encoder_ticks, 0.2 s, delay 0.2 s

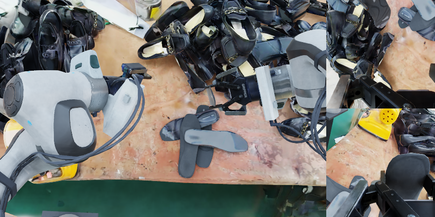R joints -12 -9 3 -144 63 101 12, 411 -144 273, -4 89 -45, 82 29 50, 59. L joints -15 -41 -16 -160 -56 152 -41, 390 52 339, 43 -53 -73, -63 40 -67, 87. Camera 69 -18 952, 40 2 -92, 4 -100 0
1915,1943,2077,413,2769,3196,2179,59,1873,1583,1867,232,1413,3777,1581,87

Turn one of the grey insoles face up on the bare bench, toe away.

1893,2026,2036,413,2842,3083,2113,39,1746,1758,1913,319,1090,3856,1754,87
